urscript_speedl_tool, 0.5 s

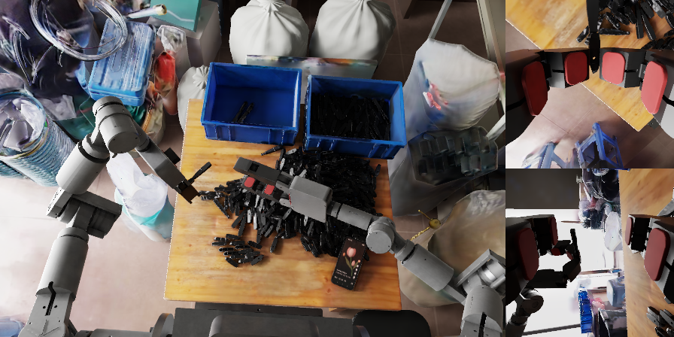R -29 1135 487, -88 17 44, 15 99 -7, 106. L -213 1133 444, 20 98 -1, 61 -13 -78, 2. Camera 1291, 0 91 41, 100 0 0

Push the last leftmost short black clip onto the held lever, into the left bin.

speedl(in_tool([0.076, -0.013, -0.107, 0.00, 0.00, 0.00]), a=5) # right
rq_move(0) # right
speedl(in_tool([0.192, -0.112, -0.083, 0.39, 0.22, 1.56]), a=5) # left
rq_move(255) # left
